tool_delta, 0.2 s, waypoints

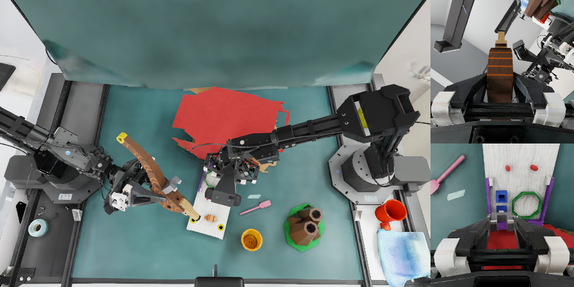R 37 830 275, -3 100 1, -97 -3 25, 33. L -129 670 183, 94 5 -34, 28 47 84, 36. Camera 906, -1 91 42, 100 1 0

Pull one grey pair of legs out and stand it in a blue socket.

R500500505500500500467 L500500500500500500464
